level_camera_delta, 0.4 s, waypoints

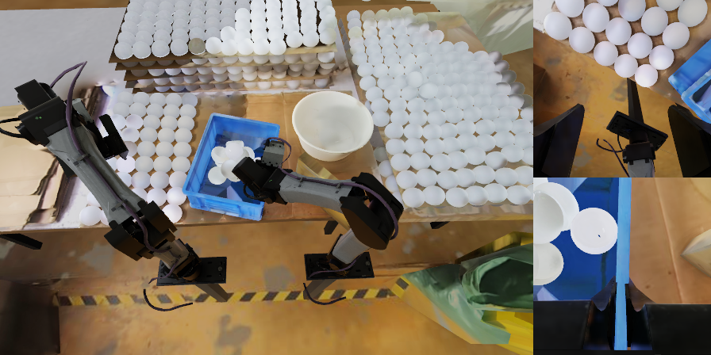R 11 805 464, 10 58 81, 98 7 -17, 7. L -408 599 380, -23 89 39, 86 0 52, 87. Camera 911, 1 87 49, 100 -1 0

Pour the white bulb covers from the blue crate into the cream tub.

R502460514510504507493 L500500500
